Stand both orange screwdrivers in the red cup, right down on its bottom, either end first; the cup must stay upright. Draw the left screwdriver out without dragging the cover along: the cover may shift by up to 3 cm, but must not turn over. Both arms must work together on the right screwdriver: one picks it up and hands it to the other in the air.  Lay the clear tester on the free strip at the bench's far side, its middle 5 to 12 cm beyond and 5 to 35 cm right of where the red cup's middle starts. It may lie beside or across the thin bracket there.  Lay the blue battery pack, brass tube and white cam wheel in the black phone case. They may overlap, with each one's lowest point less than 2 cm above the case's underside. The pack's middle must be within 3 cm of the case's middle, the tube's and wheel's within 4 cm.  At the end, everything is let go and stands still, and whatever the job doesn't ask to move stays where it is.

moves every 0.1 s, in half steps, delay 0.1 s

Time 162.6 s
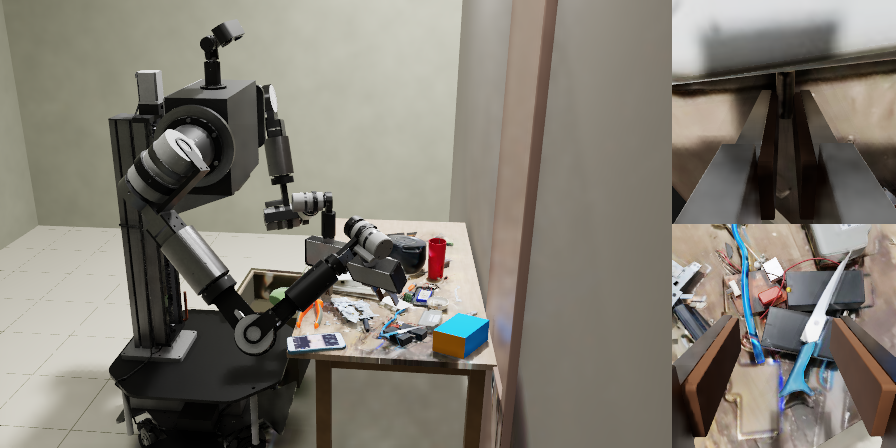C520 R536699645531584544581500442039e458680567 L495727714500600500587500451006e468687786

L500488500500500500506
L500476500
L502472498e484500479
L502472500e480502476
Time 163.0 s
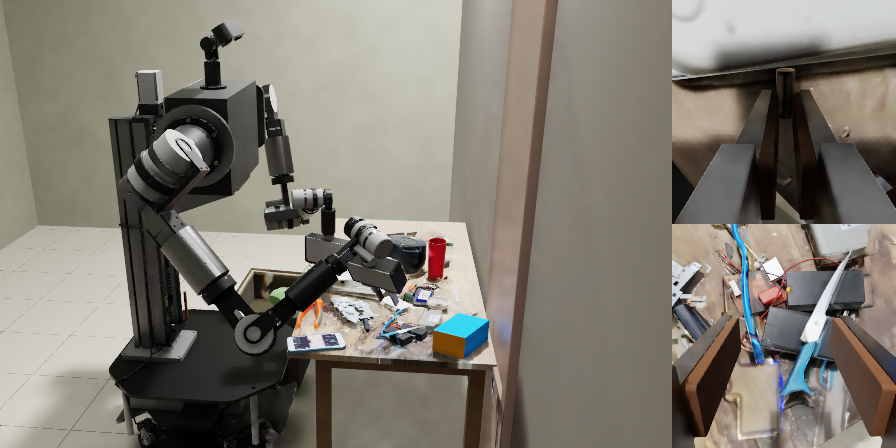C520 R536699645531584544581500442039e458680567 L495724715500600500587500450006e468687785

L498482498
L500480498
L500474500
L500472498
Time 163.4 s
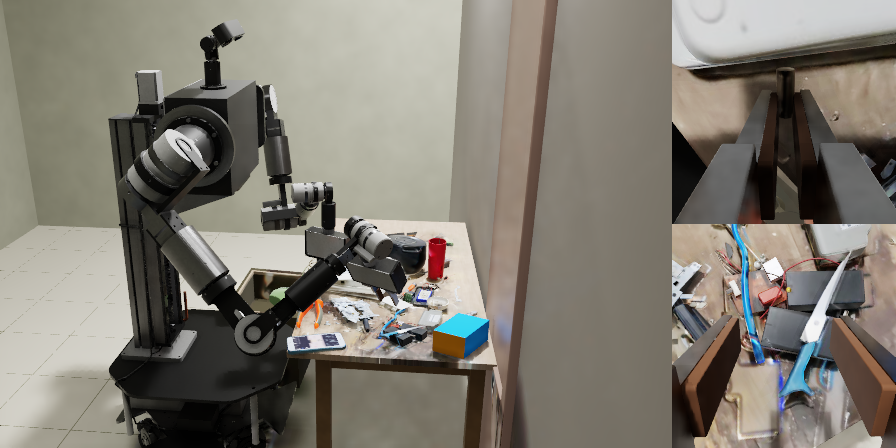C520 R536699645531584544581500442039e458680567 L495720715500600500587500450006e466687781

L500472498e494496480
L500480500e492498485
L500492498
hold
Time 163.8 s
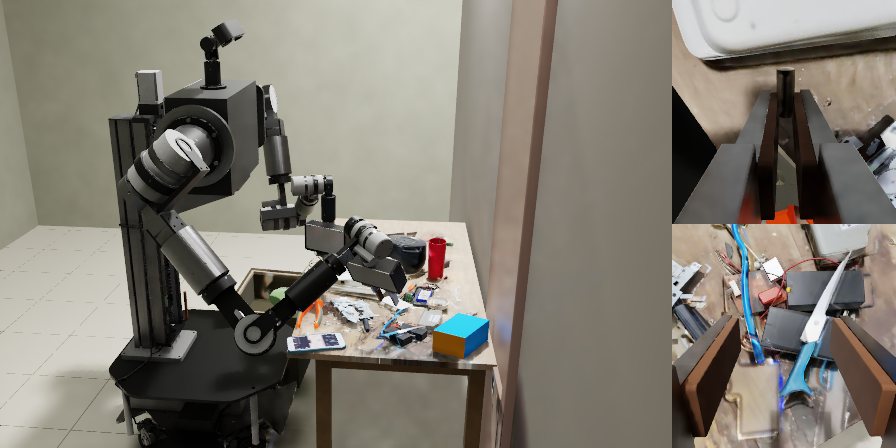C520 R536699645531584544581500442039e458680567 L495715714500600500587500450006e466685778

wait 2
L510498497e512494501
L539490486500504498500e548478501
L574480477502506498500e593454503
L602466474e621428502
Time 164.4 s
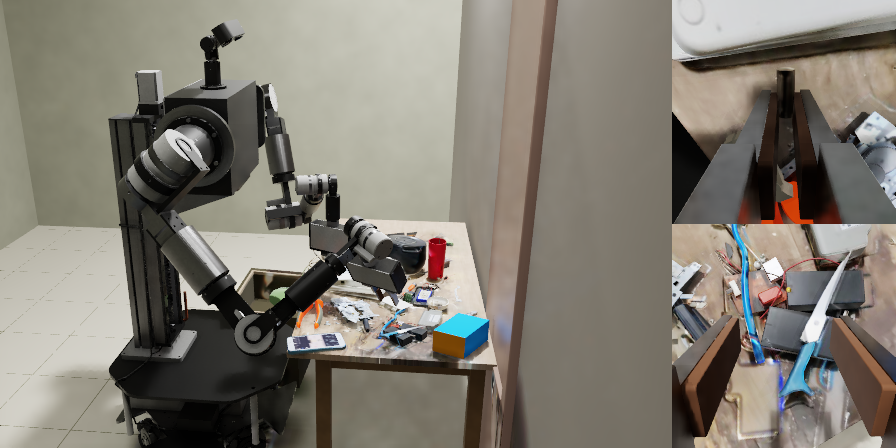C520 R536699645531584544581500442039e458680567 L500713712500600500586500448006e474681778

L616448476e631408505
L615436481e627394505
L603432484500496498500e607394505
L583438490500492500500e581408504
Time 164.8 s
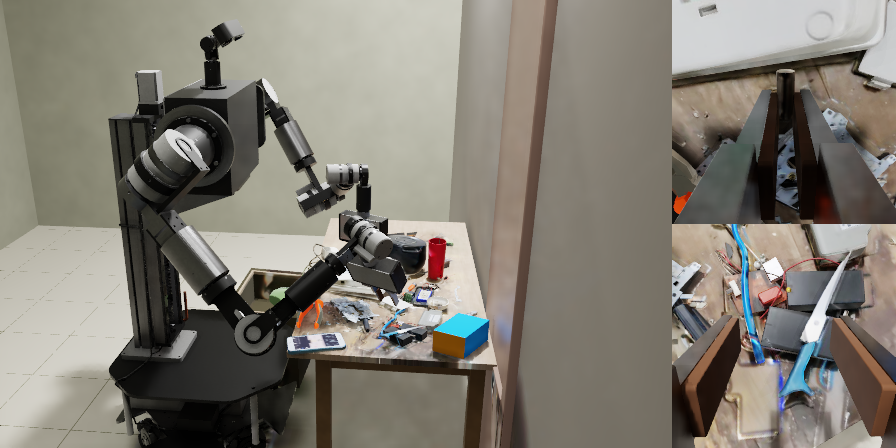C520 R536699645531584544581500442039e458680567 L523702707500600500585500448006e498663779

L552456495e546440501
L520480498e518476502
L504496500
hold
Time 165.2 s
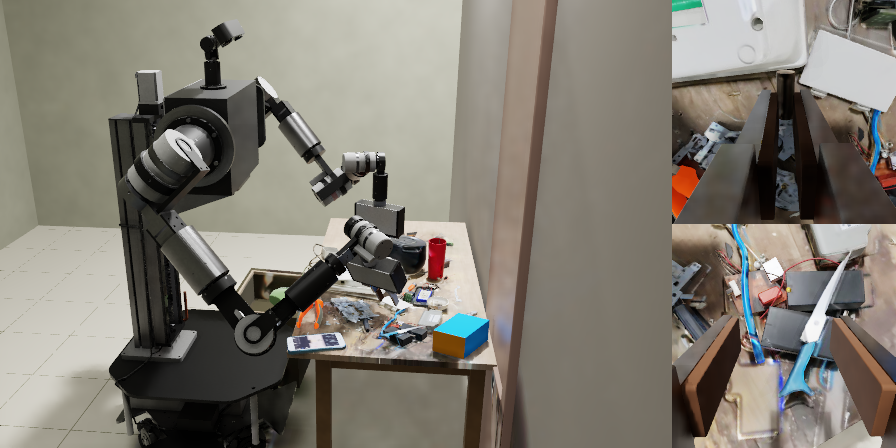C520 R536699645531584544581500442039e458680567 L532695705500600501587500451006e508652779

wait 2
L506506499e502498502
L526520495500502502500e508490501
L554538493e514476497
L576550496500500502500e520466494
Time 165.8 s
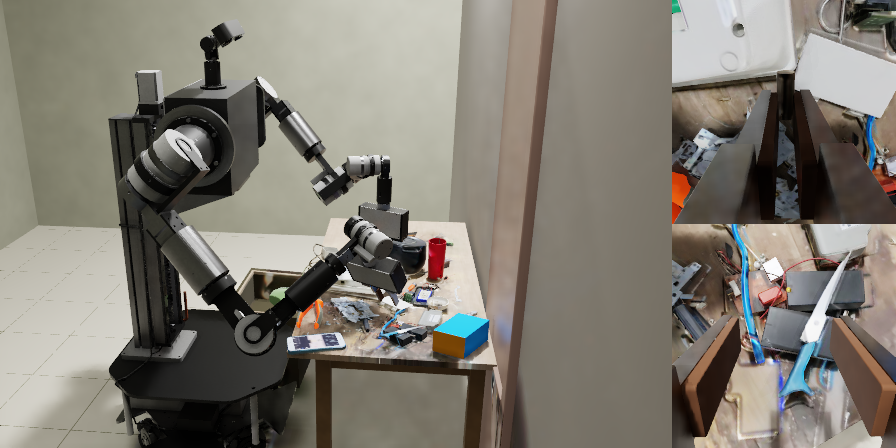C520 R536699645531584544581500442039e458680567 L536699705499600500586501450006e510650779

L593554505e521458492
L602554518e523454490
L601550528e521454490
L594542533500498498500e517458490
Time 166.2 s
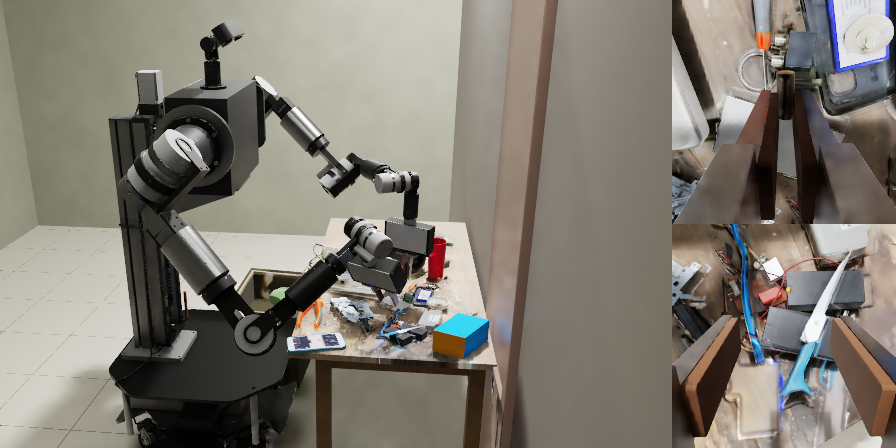C520 R536699645531584544581500442039e458680567 L554709706499600500586501450006e513643778

L576528533e514468495
L545516524500498498500e508480495
L515504509e502494500
hold
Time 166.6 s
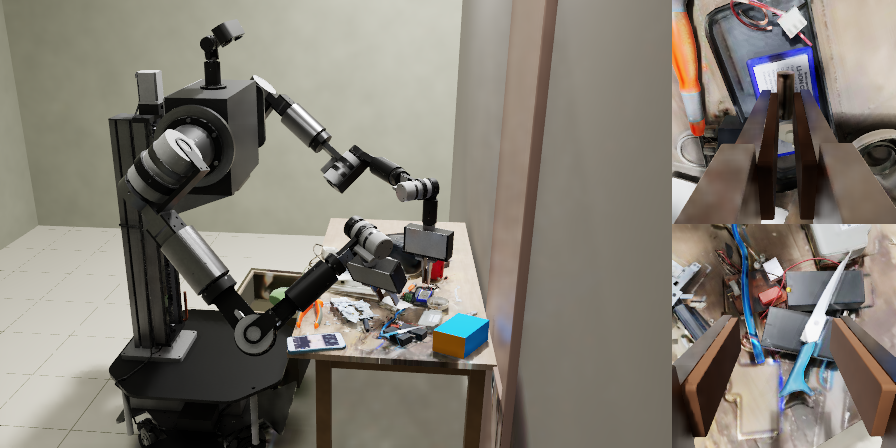C520 R536699645531584544581500442039e458680567 L569716712500600500587500451006e516636777

hold
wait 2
L500512500
L498524500
L496528500
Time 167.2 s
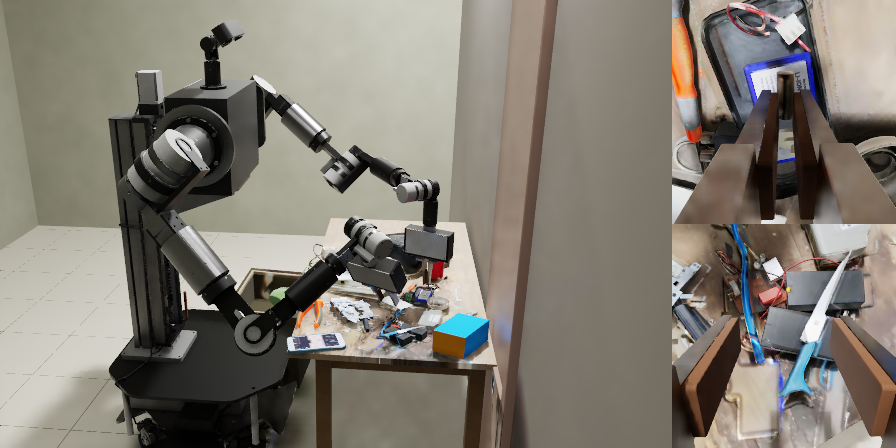C520 R536699645531584544581500442039e458680567 L570717712500600500587500451006e516636777

L498518500e482522486
L498516500e480524484
L496522496
L498514500
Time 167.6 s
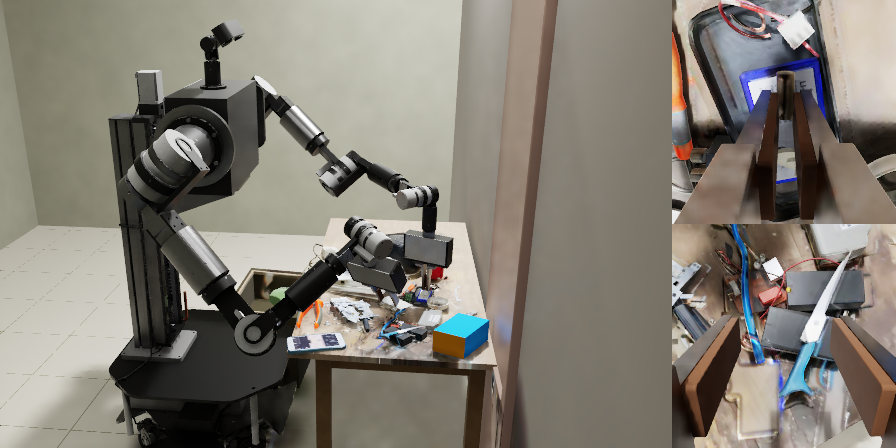C520 R536699645531584544581500442039e458680567 L569721712500600500587500451006e513640775

L498508500
L500508500
L500504500500500500514
L500502500500500500508
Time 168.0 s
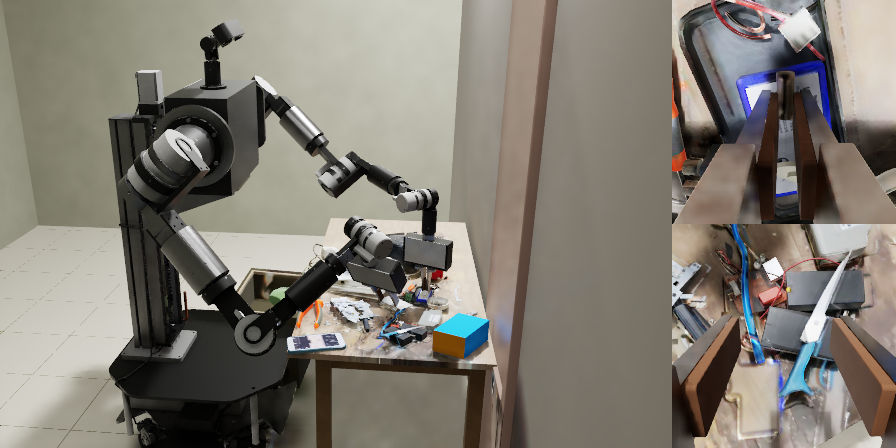C520 R536699645531584544581500442039e458680567 L569724712500600500587500451009e513641774

hold
hold
hold
hold
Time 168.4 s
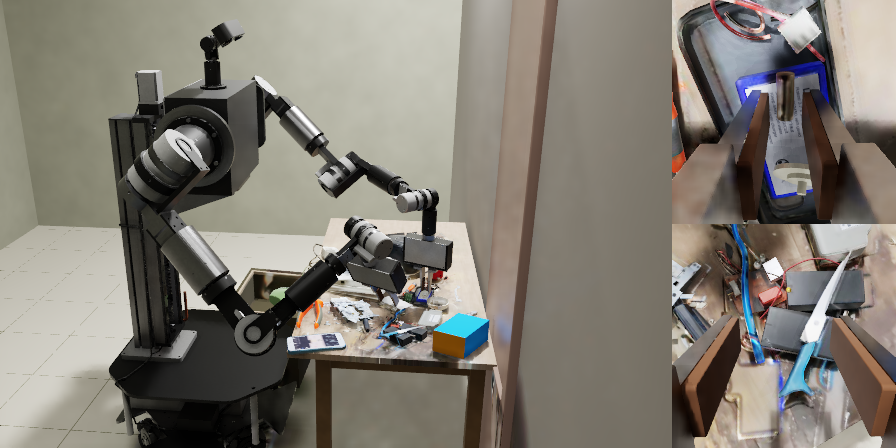C520 R536699645531584544581500442039e458680567 L569724712500600500587500451014e513641775

hold
L500488500
L500476500
L500472500e498500498
L500472500500500500509e498500498
L500472496500500500509
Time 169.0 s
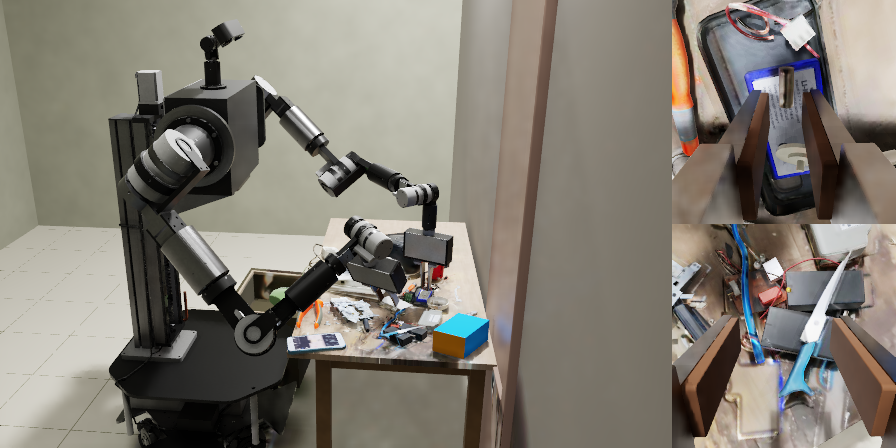C520 R536699645531584544581500442039e458680567 L569719712500600500587500451016e513641775

L502470498
L500484500
hold
hold
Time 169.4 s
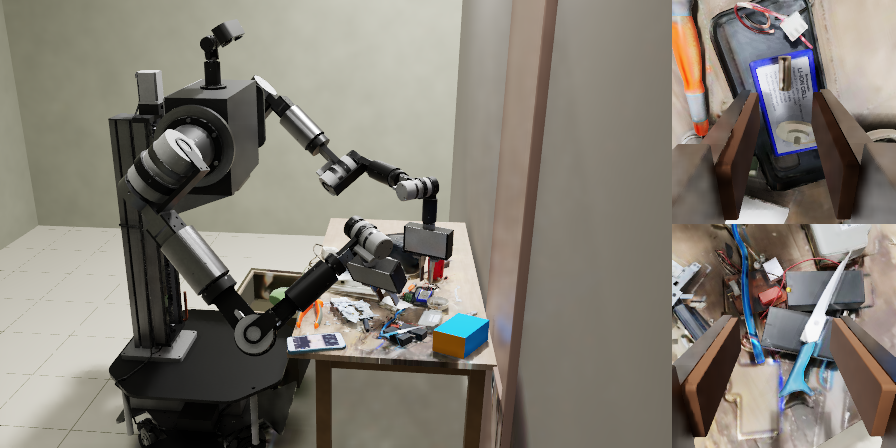C520 R536699645531584544581500442039e458680567 L569715712500600500587500451022e513640776

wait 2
L498502504e501506508
L490506521496500502500e499524532
L480510540492498505500e496546563
L471512555490498505500e492556579
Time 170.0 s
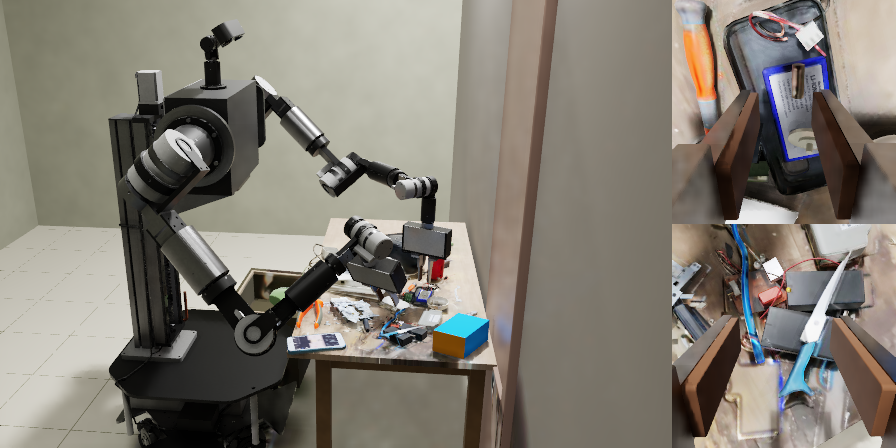C520 R536699645531584544581500442039e458680567 L567716715499600498587500451022e513644781

L468510561492500505500e488556582
L470508557494500505500e487546570
L479504536e490528545
L493502515e496512519
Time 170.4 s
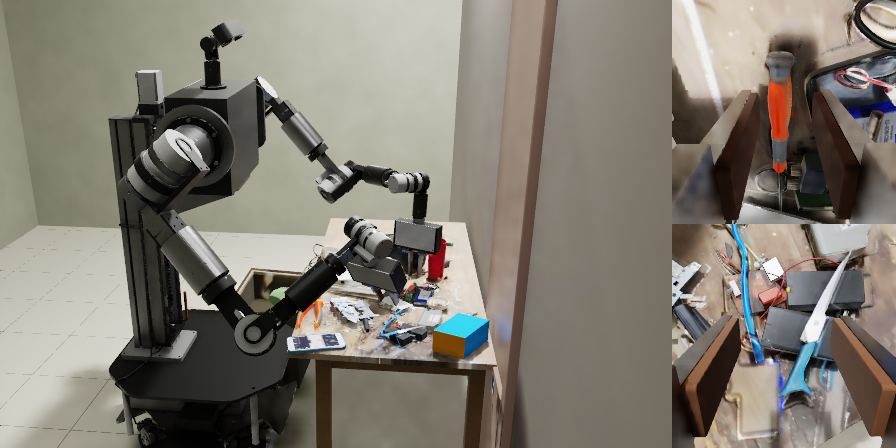C520 R536699645531584544581500442039e458680567 L561717726496600493587500451022e511654795

hold
hold
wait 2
L502516504e498504502
L509548509500504500500e494510503
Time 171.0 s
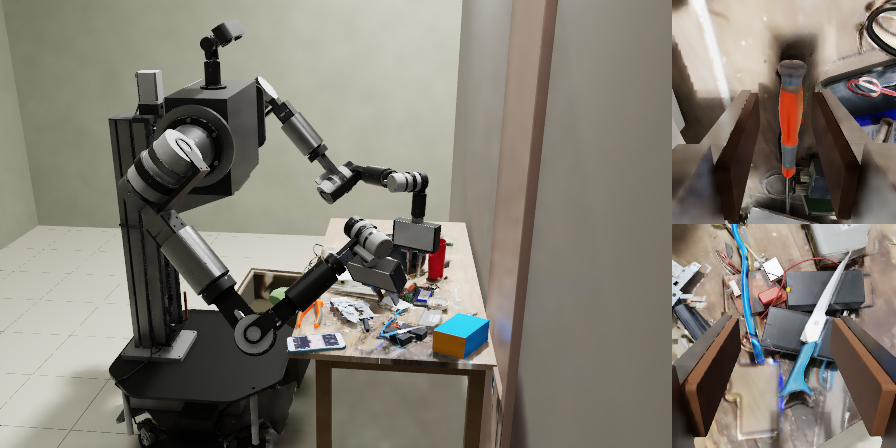C520 R536699645531584544581500442039e458680567 L561718727496600493587500451022e511655797

L509554511e494510503
L503526506e496506502
L500506502
hold
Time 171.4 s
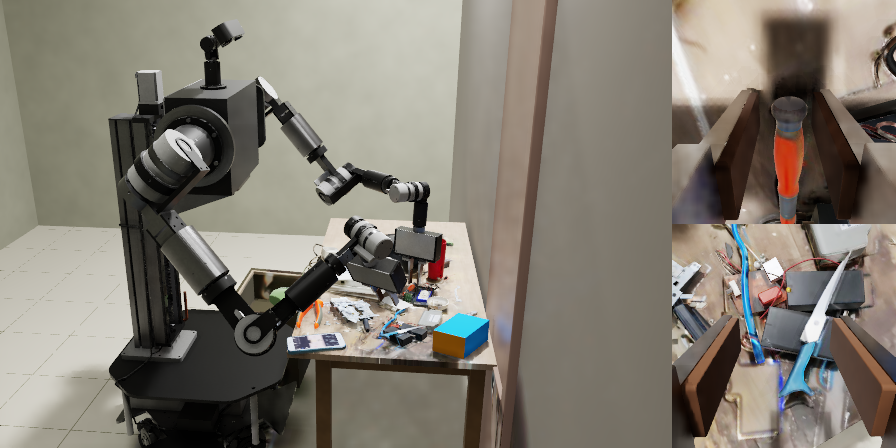C520 R536699645531584544581500442039e458680567 L562725729496600493587500450022e510656797

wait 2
L500504500
L500506500
L500508500
L500508500
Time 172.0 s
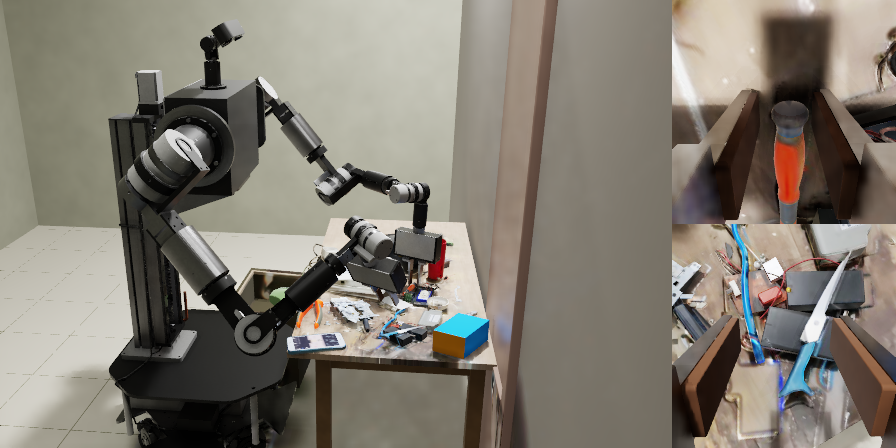C520 R536699645531584544581500442039e458680567 L562726729496600493587500450022e510657797

L500504500500502500495
L500500498500502500495
L500500500500500500492
L500500500500500500492
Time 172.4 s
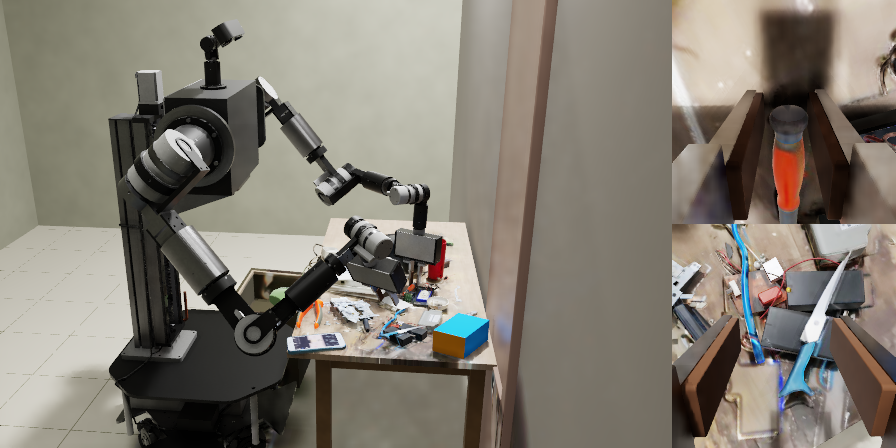C520 R536699645531584544581500442039e458680567 L563727729496600493586500449016e510657797

L500500500500500500494
L500500500500500500495
L500500500500500500495
L505494510504500498506
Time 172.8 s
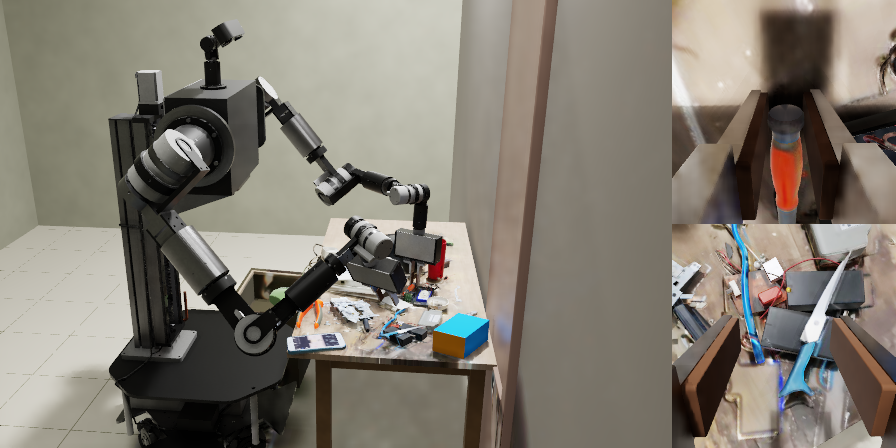C520 R536699645531584544581500442039e458680567 L563727729496600493586500449014e510657797

L510488519510500495500
L512486521509500493500
L512490515508500495500e495504494
L507484507e495504490
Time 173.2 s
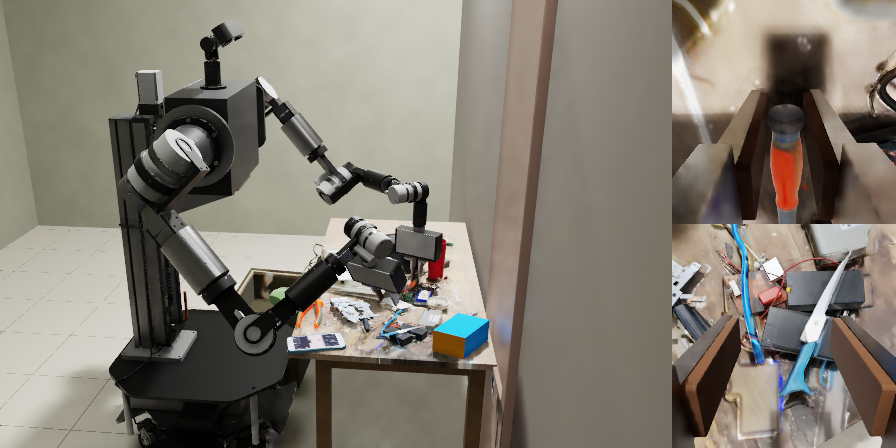C520 R536699645531584544581500442039e458680567 L564725732499600499586500449014e510656797

L500476502502500498500
L502472502
L502472502502500498500
L502476502
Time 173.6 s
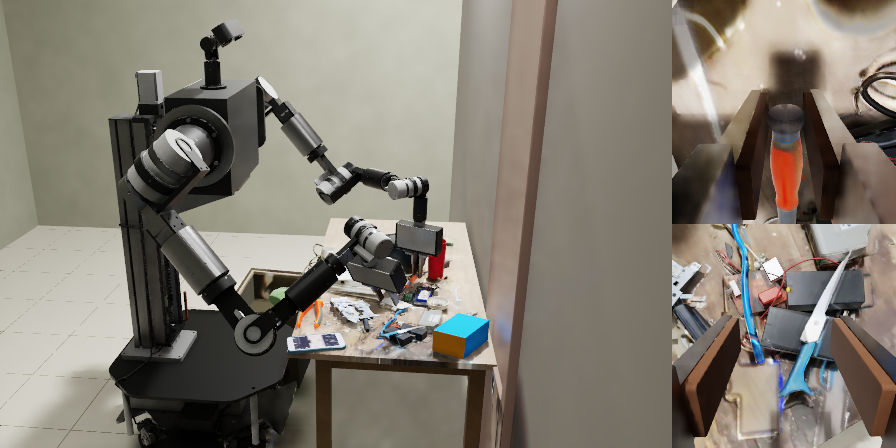C520 R536699645531584544581500442039e458680567 L565721733500600500586500449014e510656796

L502476500
L500472498
L500472498
L500480498
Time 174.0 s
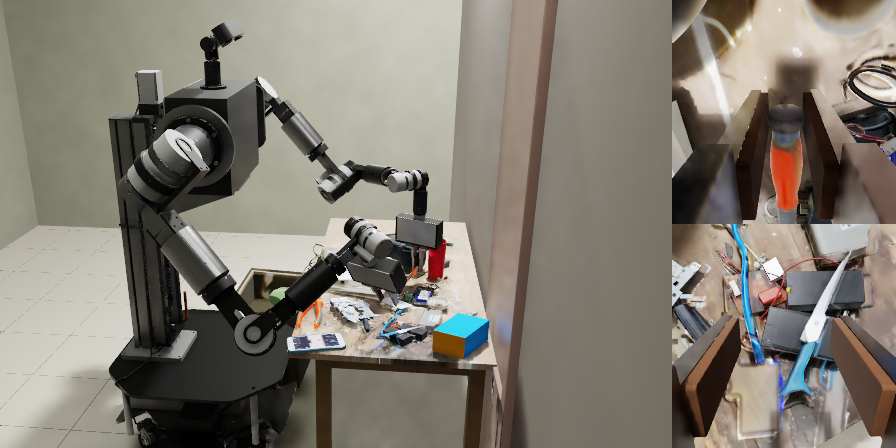C520 R536699645531584544581500442039e458680567 L565714733501600501586500449014e511654797

L500490498
hold
hold
hold
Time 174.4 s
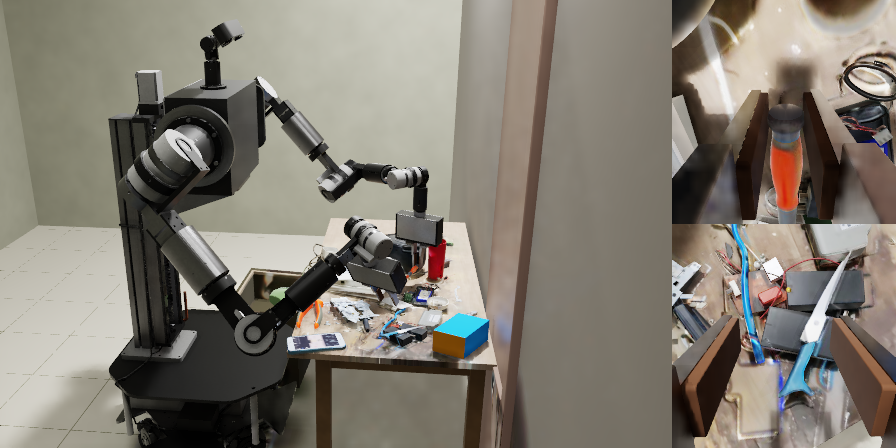C520 R536699645531584544581500442039e458680567 L565713733501600501586500449014e512653797

L502492500506504497500e501496490
L506466499519514488500e501490470
L510428495534526475500e501482448
L511390487543534466500e499474432
L506360479544532461500e496470422
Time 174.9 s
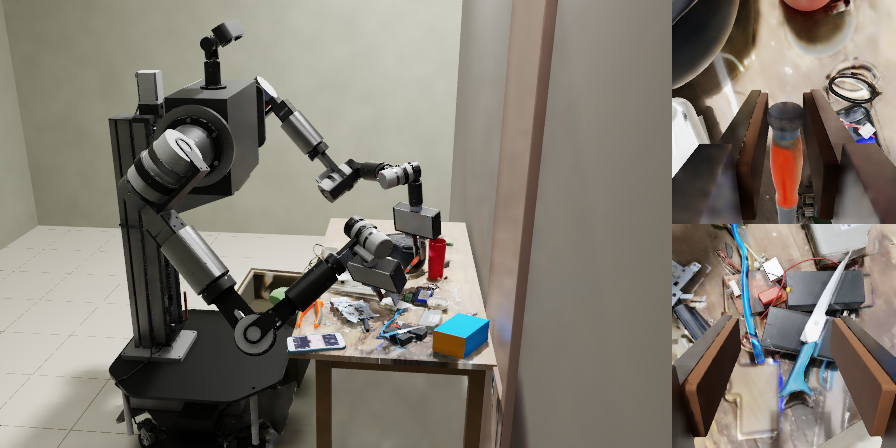C520 R536699645531584544581500442039e458680567 L566701734516597519578500437014e512650788

L497340474544526457500e492466420
L487344473538518460500e491466427
L480370476527512467500e490472443
L482420484514506481500e493484467
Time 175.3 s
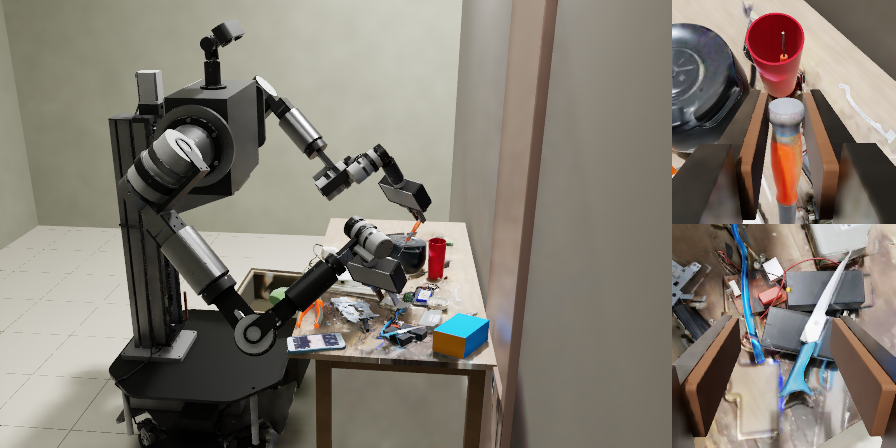C520 R536699645531584544581500442039e458680567 L566672730544580541567501426014e511644774

L491470493505502493500e497492486
L498494498
hold
hold
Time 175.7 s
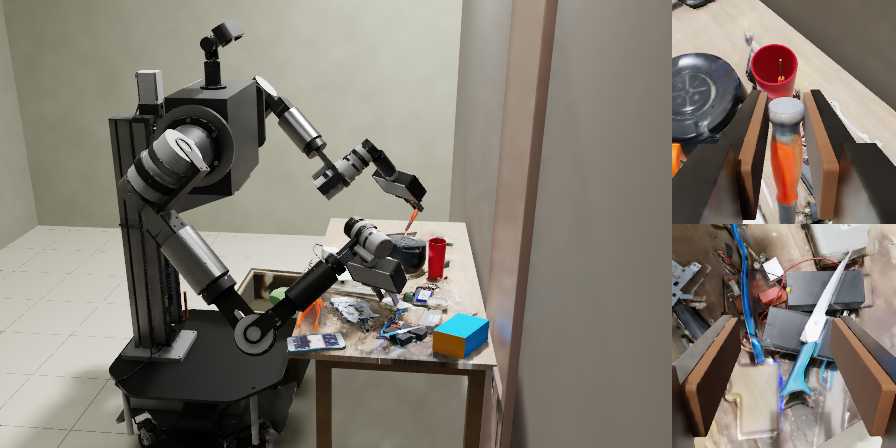C520 R536699645531584544581500442039e458680567 L563662728552573544565500424014e510642770

hold
L504502500500502498500e500504504
L517506504499506494500e497514512
L529510511499508490500e494530521
L540512518499512488500e489540529
L549512523500516484500e484550538
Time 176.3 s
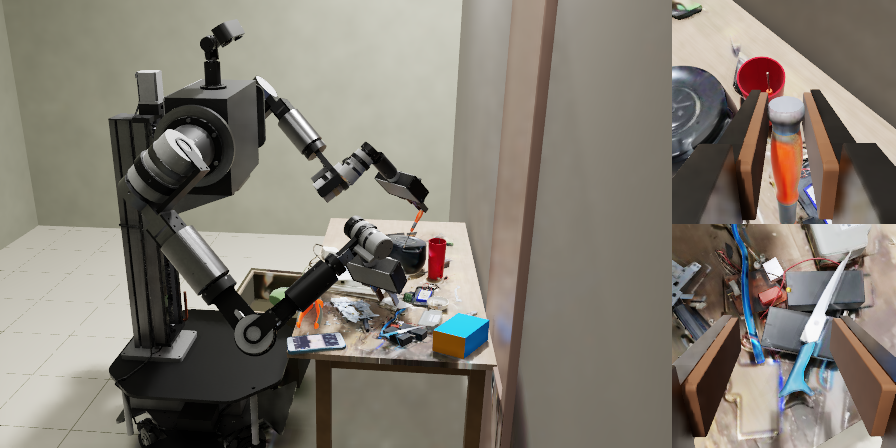C520 R536699645531584544581500442039e458680567 L568663729558570541561496421014e509647773

L551508531504516480500e480558544
L550502541508516475500e475560549
L547494548511516473500e471562553
L541486550515516472500e467560554
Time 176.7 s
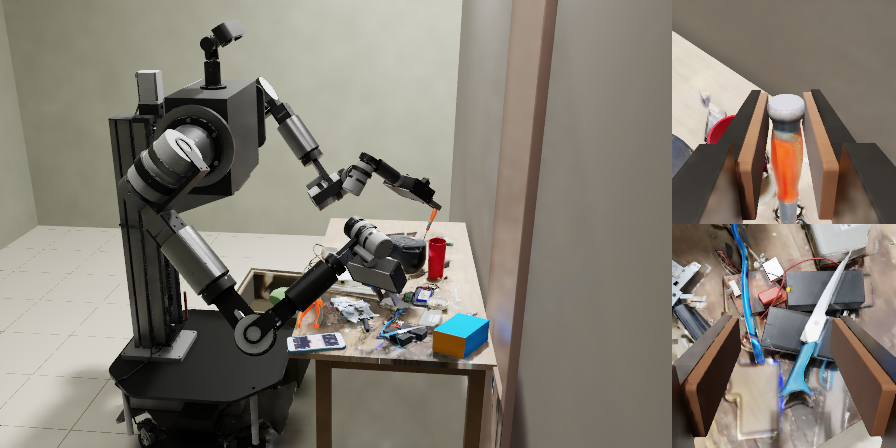C520 R536699645531584544581500442039e458680567 L580663736575557535548490413014e504658782

L531480553520514474500e465556552
L521476552522512476500e465550550
L513472547520510478500e466544546
L504476540518508482500e472536537
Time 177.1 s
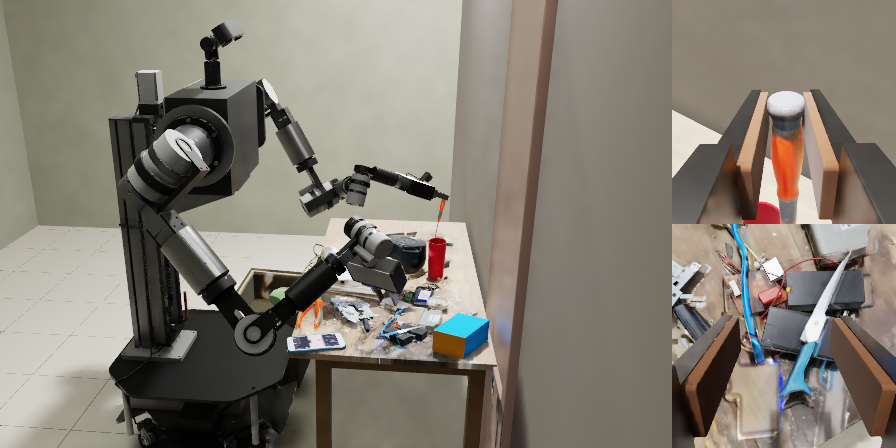C520 R536699645531584544581500442039e458680567 L586658745587538533538494408014e498669792

L501480530515506484500e477526528
L500490518509502491500e487514515
L499498508e494504505
hold
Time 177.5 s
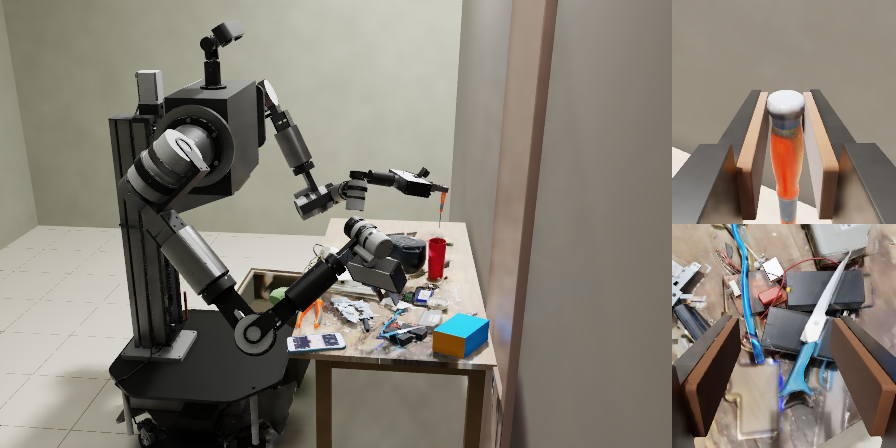C520 R536699645531584544581500442039e458680567 L587654752592524532533500406014e493674798

hold
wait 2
L500512500
L498524500
L496528500e465524487
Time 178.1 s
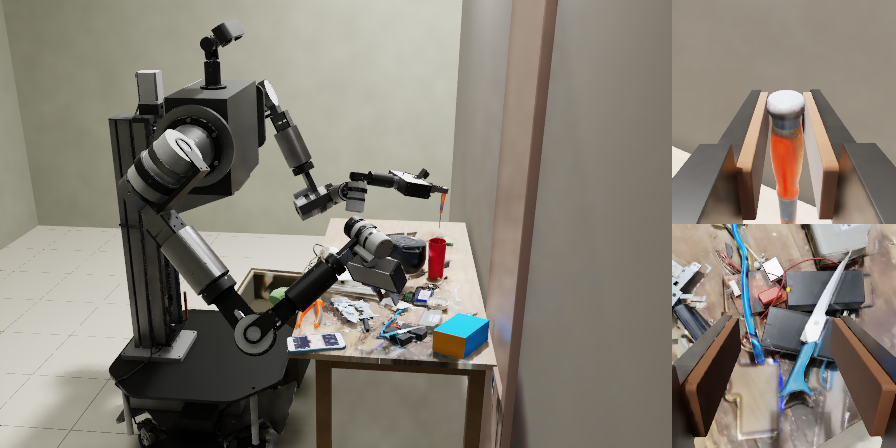C520 R536699645531584544581500442039e458680567 L587654752592524532533500406014e493675798

L498526498e460526482
L496530498
L496528500
L498528500
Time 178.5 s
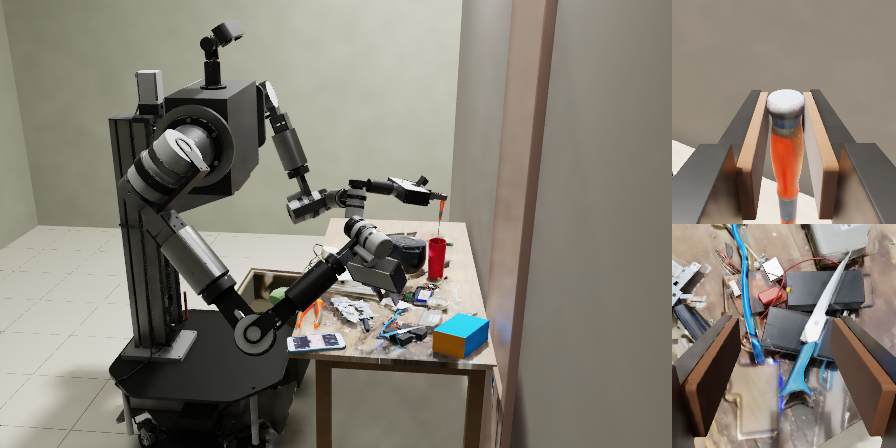C520 R536699645531584544581500442039e458680567 L586660751592524532533500406014e487679797

L498528498e471518489
L498528498e467520487
L496532500
L498520500
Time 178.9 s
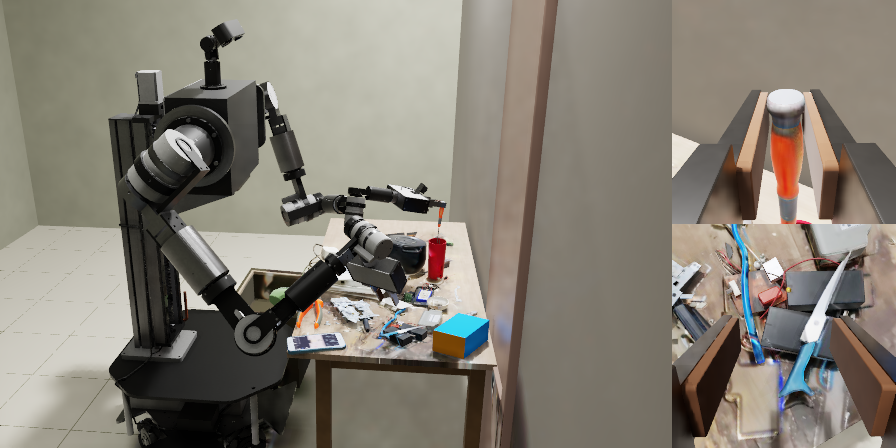C520 R536699645531584544581500442039e458680567 L585667751592524532533500406014e482682796

L498518500
L500524500
L500530500e477512494
L500528500e475512492
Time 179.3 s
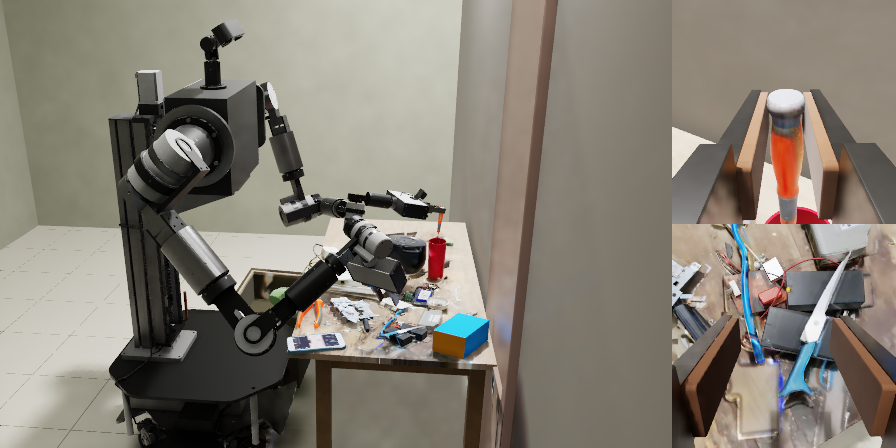C520 R536699645531584544581500442039e458680567 L585671751592524532533500406014e480683797

L498530500
L498528500
L500526500
L500526500
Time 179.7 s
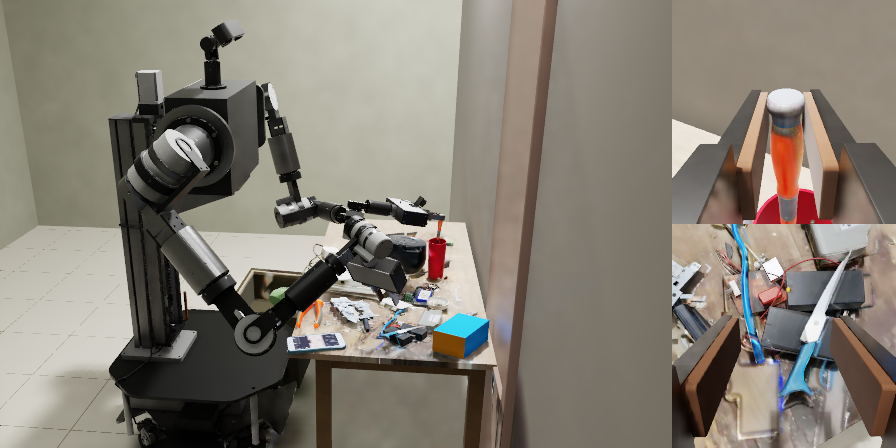C520 R536699645531584544581500442039e458680567 L585677751592524532533500406014e476685796

L500526500
L500528502
L500528502e484508498
L498528500e483508496
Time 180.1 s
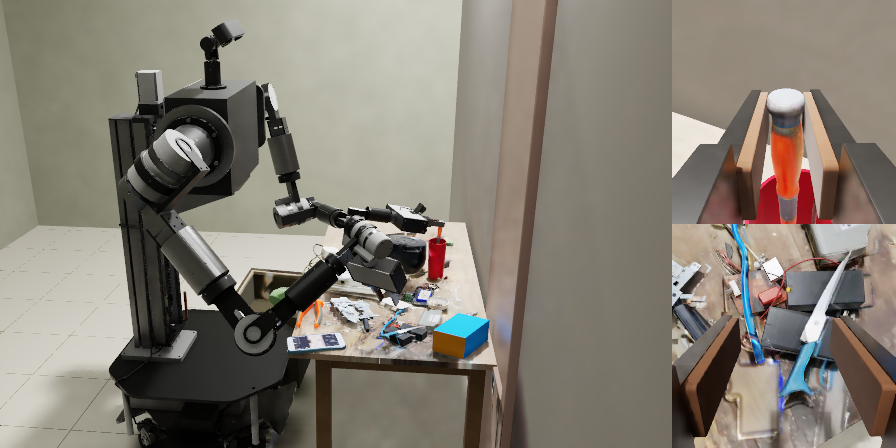C520 R536699645531584544581500442039e458680567 L585683751592524532533500406014e475686797

L498518500
L500518500
L500526500
L500522500
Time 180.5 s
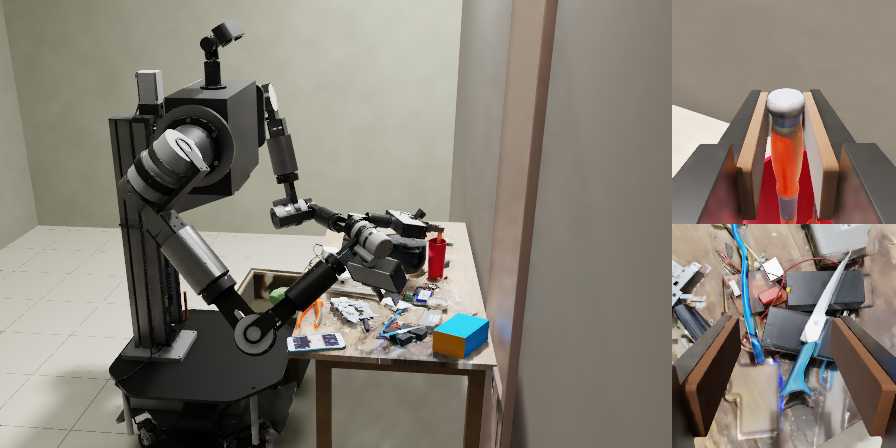C520 R536699645531584544581500442039e458680567 L585688751592524532533500406014e473687797

L500514500
L500512500
L500508500500500500514
L500502500500500500509
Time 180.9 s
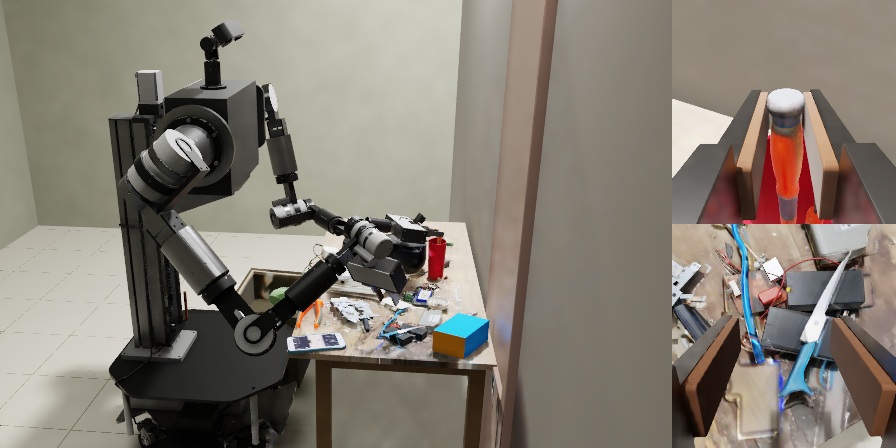C520 R536699645531584544581500442039e458680567 L585691751592524532533500406018e472688797

hold
hold
hold
hold
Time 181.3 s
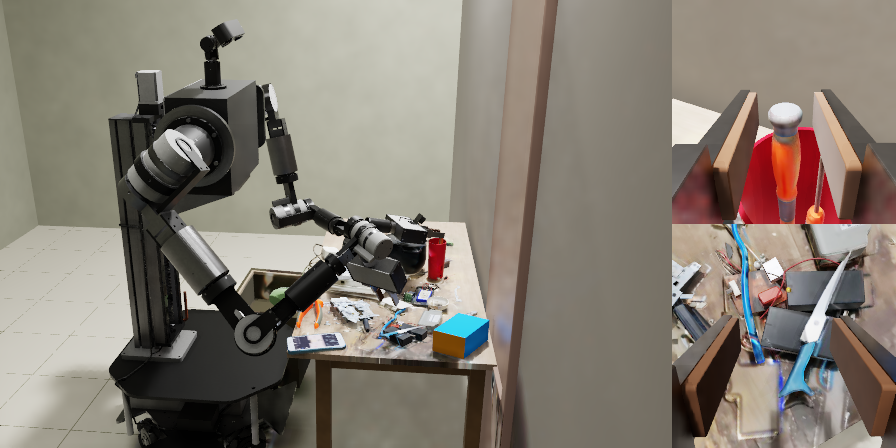C520 R536699645531584544581500442039e458680567 L585691751592524532533500406023e472688797

hold
L500488500
L500476500
L500474500
L496474498500500500509
L492474497500500500509
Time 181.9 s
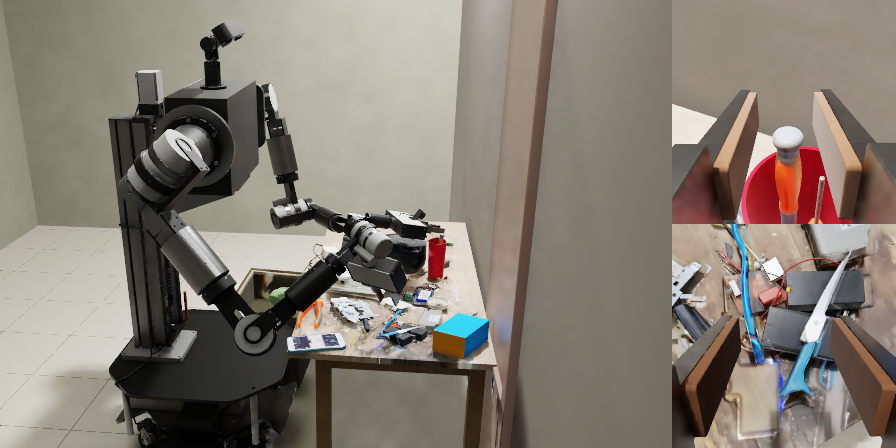C520 R536699645531584544581500442039e458680567 L585687751592524532533500406023e473687797

L489474495
L489474495
L494484497
L494484497500500500508
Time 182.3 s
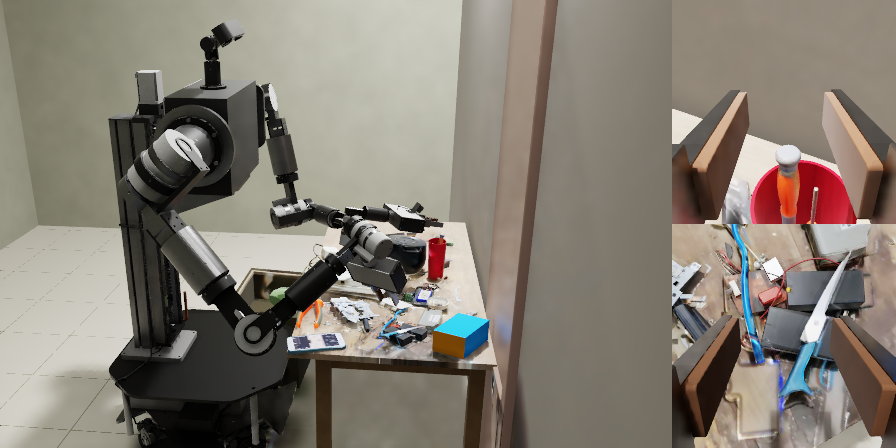C520 R536699645531584544581500442039e458680567 L583682751592524532533500406031e473687796

L489478495500500500508
L487478495
L494488497
hold
